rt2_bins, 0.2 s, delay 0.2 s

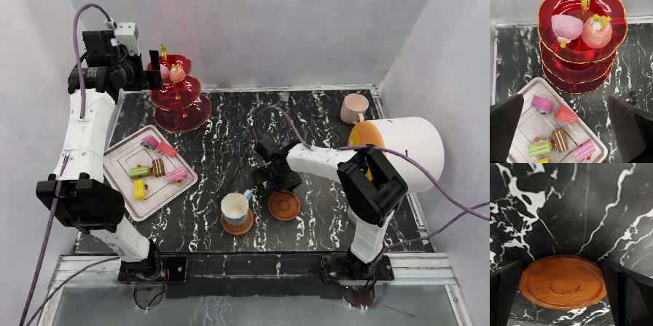R 247 -86 16, 15 8 -99, 41 -91 -1, 87. L 471 312 327, 85 -4 -53, -4 -100 1, 94. Camera -125 9 848, 51 2 -86, 0 -100 -2

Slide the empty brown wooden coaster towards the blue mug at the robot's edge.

0 123 128 128 128 128 128 23 128 128 128 128 128 128 0
